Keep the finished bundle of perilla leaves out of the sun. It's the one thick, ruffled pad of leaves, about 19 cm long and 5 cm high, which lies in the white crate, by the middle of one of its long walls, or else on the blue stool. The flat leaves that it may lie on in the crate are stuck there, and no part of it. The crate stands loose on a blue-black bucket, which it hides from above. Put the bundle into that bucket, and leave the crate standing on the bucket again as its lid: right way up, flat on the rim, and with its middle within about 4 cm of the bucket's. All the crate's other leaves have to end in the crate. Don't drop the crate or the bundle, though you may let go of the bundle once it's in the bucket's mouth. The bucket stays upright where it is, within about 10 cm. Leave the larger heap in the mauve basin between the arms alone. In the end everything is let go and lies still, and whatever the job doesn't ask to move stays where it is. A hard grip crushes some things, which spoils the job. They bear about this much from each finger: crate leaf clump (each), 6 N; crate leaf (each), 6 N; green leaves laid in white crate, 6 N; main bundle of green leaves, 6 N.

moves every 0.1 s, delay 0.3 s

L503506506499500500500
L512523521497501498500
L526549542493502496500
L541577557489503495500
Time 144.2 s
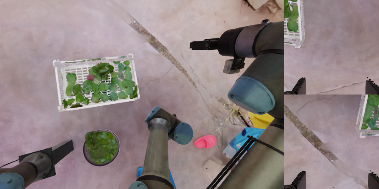C578 R578599320487587548403499476088 L350599259488587547403500474088

L554601560485503495500
L564621553483503495500
L569633539482503495500
L545588520489502497500
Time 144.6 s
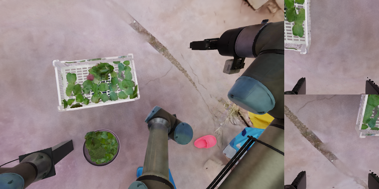C578 R578599320487587548403499476088 L359618274493592539403502476088

L543588507488502498500
L544594496487502499500
L555623485483502499500
L542602476486501500500
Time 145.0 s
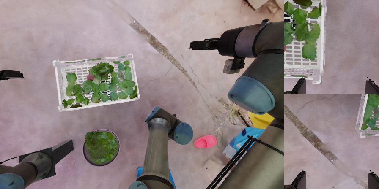C578 R578599320487587548403499476088 L379657288499598522402504479088

L529577475489501500500
L517548482493501501500
L507521491497500500500
L502505497
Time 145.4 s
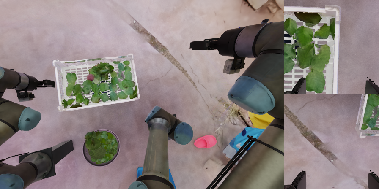C578 R578599320487587548403499476088 L396694283500600504402501480088

hold
hold
hold
R498506503499500501500
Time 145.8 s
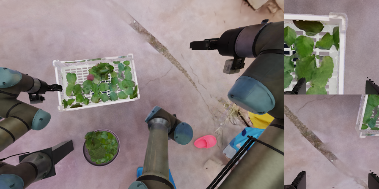C578 R578599320487587548403499476088 L399703280500600500402500480088

R493524511496500502500
R484550522491500504500
R470578530486500504500
R453601529482500504500
R436620518480501502500
R425631501479501499500
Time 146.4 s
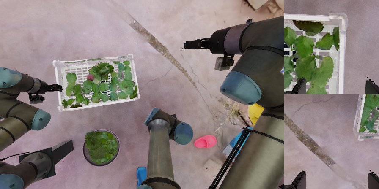C578 R575610325485590542403494476088 L399703280500600500402500480088

R449586494487500498500
R448585481488500495500
R446589468489500493500
R431617447485500490500
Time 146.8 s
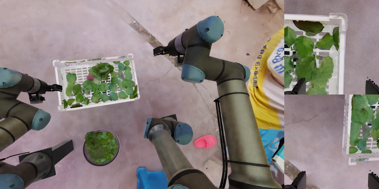C578 R553652330484597519403488479088 L399703280500600500402500480088

R448596443489500490500
R464572448493500491500
R479544465496500494500
R491519484498500497500
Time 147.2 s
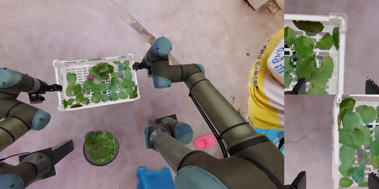C578 R533685316493600505402494480088 L399703280500600500402500480088

R498504496
hold
hold
hold
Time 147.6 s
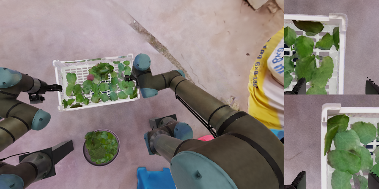C578 R526700305500600500402500481088 L399703280500600500402500480088

R501504504501500500479 L498505503500500500479
R502509507501500500479 L497510507500500500479
R504513510501500500481 L495514510501500500481
R504514510 L495513510
R504513510 L495513510
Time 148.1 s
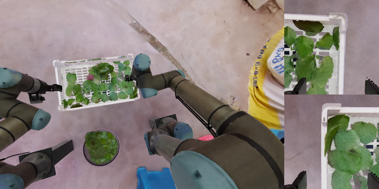C578 R526701305500600500402500481078 L398704280500600500402500480079

R503513510501500499500 L494514509
R504512511 L495513511501501500500
R503513510 L495513510
R503513510501500500485 L495513510501501499485
